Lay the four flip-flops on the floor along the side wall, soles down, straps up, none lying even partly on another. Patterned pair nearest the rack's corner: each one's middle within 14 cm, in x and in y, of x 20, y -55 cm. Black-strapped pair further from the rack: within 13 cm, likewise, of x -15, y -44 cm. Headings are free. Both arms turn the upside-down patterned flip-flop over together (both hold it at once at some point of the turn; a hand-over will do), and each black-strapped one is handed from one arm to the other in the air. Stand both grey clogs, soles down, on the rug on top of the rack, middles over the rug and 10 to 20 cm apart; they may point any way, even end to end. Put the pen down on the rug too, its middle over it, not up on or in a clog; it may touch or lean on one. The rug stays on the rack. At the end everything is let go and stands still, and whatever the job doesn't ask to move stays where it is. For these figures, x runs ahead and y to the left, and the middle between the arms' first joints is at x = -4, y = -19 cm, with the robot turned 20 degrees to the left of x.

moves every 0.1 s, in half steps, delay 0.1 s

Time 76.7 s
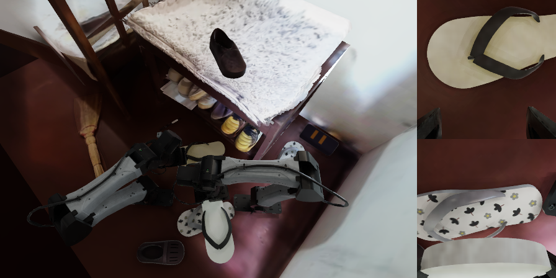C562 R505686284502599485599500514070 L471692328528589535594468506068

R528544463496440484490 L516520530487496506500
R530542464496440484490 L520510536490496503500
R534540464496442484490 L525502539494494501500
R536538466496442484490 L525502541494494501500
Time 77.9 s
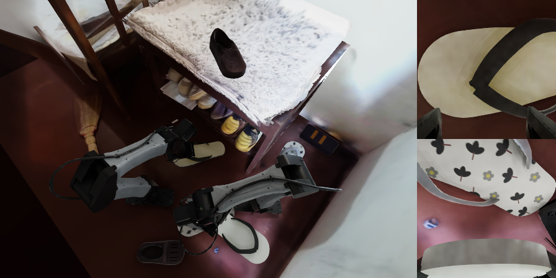C562 R512694267521597488559497581070 L474703337511597520597485517068

R539522491498476482490 L508488513503496494500
R539522491498476482490 L507492507
R539522491500476482490 L504496502
R538520494500478482490 L504498500
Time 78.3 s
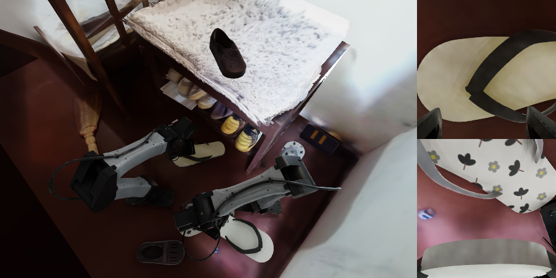C562 R514694264524597489551497586070 L475701339513597522597483519068

R534520498500484482490 L504498500
R530518502502490484490
R529518505502492486490
R529518505502492486490
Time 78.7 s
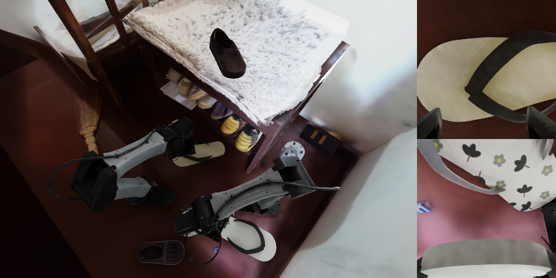C562 R515695263526596490547497588070 L475701339513597522597482519068

R529516507502494486490
R529516507502494486490
R521514504503496488490
R512508501501496494490
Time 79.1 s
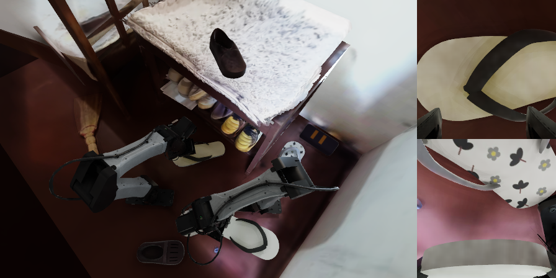C562 R518696264530595491545494589070 L475701339514597522597482519068

R506504501
hold
hold
hold
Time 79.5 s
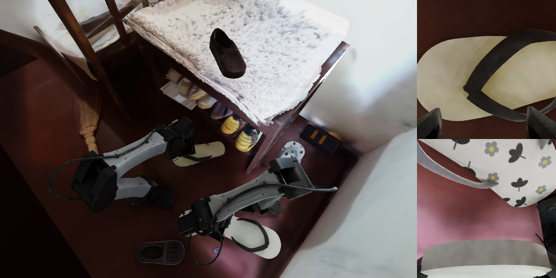C562 R519697264532594492543493590070 L475701339514597522597482519068

hold
R513502488498486496490 L502516504499500506500
R523506477493470493490 L507530505497498512500
R534512466491456489490 L503548506494498521500
R538514463488452487490 L495556505495496525500
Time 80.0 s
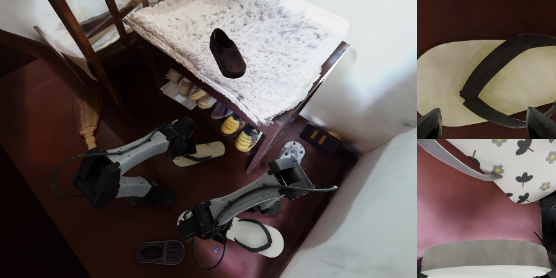C562 R521697262535594494534494594070 L476704340512597521597484520068

R543520459488452487490 L491554507497496525500
R545524456486452487490 L489552507499496524500
R543544457489462489490 L488542503499498522500
R538560461489470491490 L488534501500500520500
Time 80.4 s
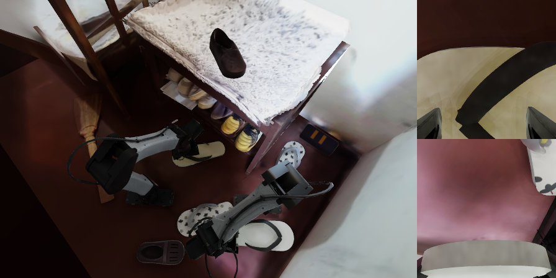C562 R529701255542591500507497600070 L477711342503598518597493523068

R533556472493480491490 L490522501502500516500
R522556483495490493490 L492514501501500512500
R509558489 L492510499501502510500
R504552496 L494508499501502508460
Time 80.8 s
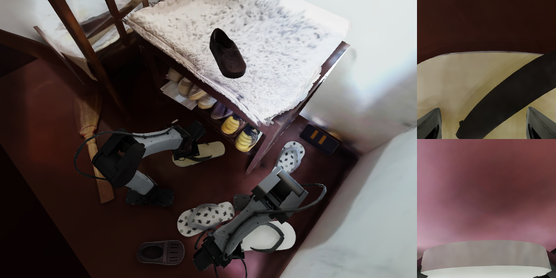C562 R533711251546589501496501600070 L476714342498598518597498524068

R504542500 L494508497501502508460
R502524498 L494508497501502508460
R500512496 L494508497501502508468
R498508498 L494506497501502508469
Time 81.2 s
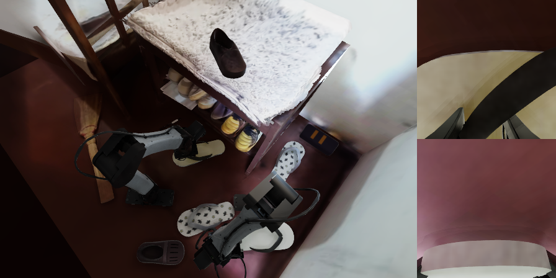C562 R534717251547588501496501600070 L476714342497598518597498524031

R496508498 L494506497501502506470
R496508498500500502525 L494506497500502504470
R496508498500500502525 L494506497
R498508500502500502521 L494504497
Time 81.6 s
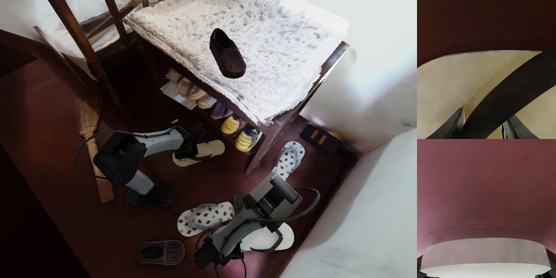C562 R534717251548588500496502600083 L476714342496598519597499523031

R496508504 L494504497
R496508504 L496504496
R496508504 L496504496
R496508504 L494504497
R484484504496504502500 L496504496
R472462501486508502500 L496504496
R457438493478508505500 L496504496
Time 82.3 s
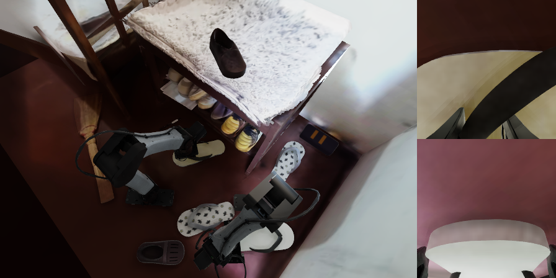C562 R535717250548588499497503600094 L476714342496598519597499523030

R439420477469508512500 L496504496
R432416466464506516500 L496504496
R428428456471496526500 L496504496
R425440444478486535500 L496504496
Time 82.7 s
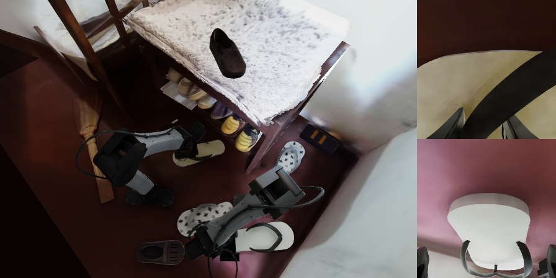C562 R529706250548587488503512599094 L476715342496598519597499523030

R434452449486484534500 L496504496
R434462453490480537500 L496502496
R424470457493478545500 L496502496
R417476459496476551500 L496502496
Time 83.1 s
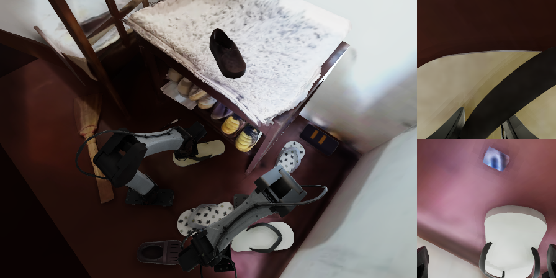C562 R520701243537591484493520598094 L476715342496598519597499523030

R413482464498476555500 L496502496
R418486473498478555500 L496502496
R423488477499480557500 L496502496
R430486484499482557500 L496502496
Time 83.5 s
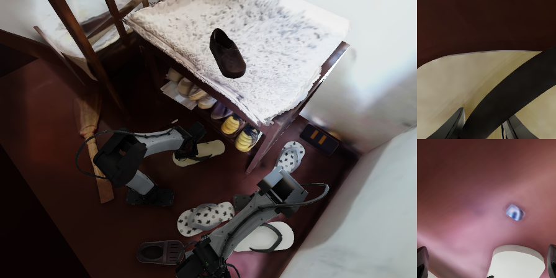C562 R510701236516597484476520595094 L476715342496598519597499523030

R441486493499482557500
R454490503501486556500
R459492507501488556500
R465490512499490557500
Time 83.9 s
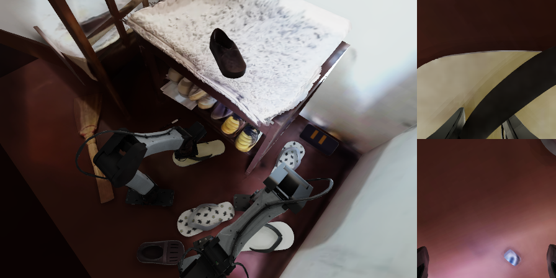C562 R502703232490597479462515591094 L476715342496598519597499523030

R467488514499494557500
R474486517498496555500
R478484521496500555500
R479484525494502555500
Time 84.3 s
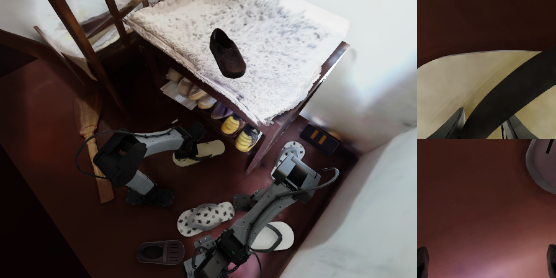C562 R499704232465590473454509588094 L476715342496598519597499523030

R479482527492506555500
R477480529492510553500
R476478533492514551500
R468474534490520550500
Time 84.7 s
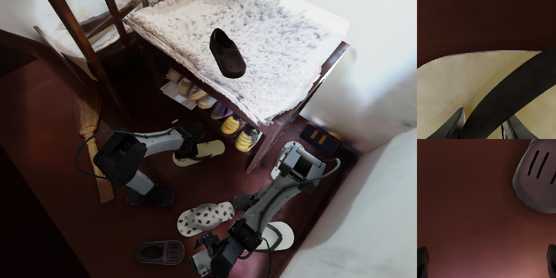C562 R497703234442574466452503588094 L476715342496598519597499523030

R462472535487526546500
R451476532488532536500
R449482528489536523500
R450490524492536515500
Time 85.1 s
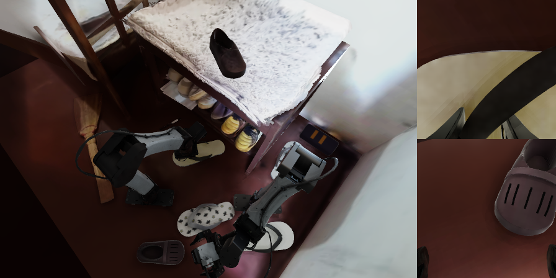C562 R491701236424555465460502592094 L476715342496598519597499523030

R458496523491534507500
R460494521489530505500
R461486515487528506500
R461482509487526506500
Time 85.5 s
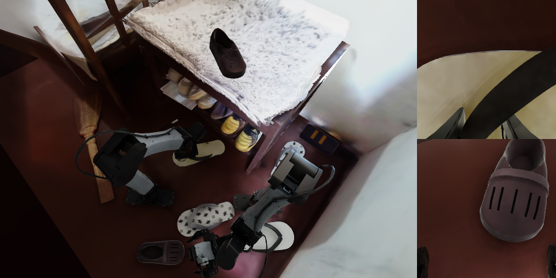C562 R488704238420554473470502595094 L476715342496598519597499523030

R460478505485524506500
R456470501483524508500
R458468499483524510500
R464468500487520510500
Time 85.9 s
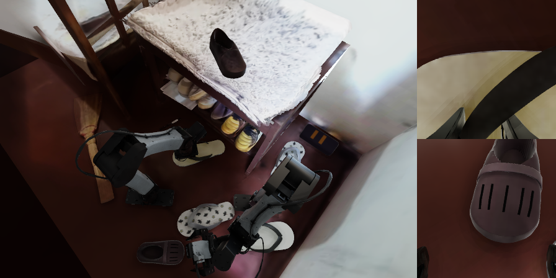C562 R485706239420555478476505597094 L476715342496598519597499523030

R468466500489516509500
R472464499489514509500
R472464499491512509500
R474466499491512509500
